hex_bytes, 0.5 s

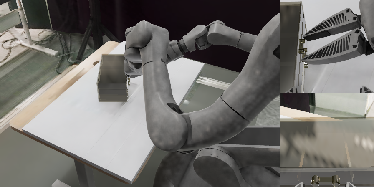R -27 728 1026, -85 53 -1, -1 0 100, 46. L 4 658 907, 3 78 62, 100 -1 -2, 73. Camera 811, 1 64 77, 100 -1 0

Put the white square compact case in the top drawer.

8058027FB8008008009995CB9EC81C74A6EF92065A
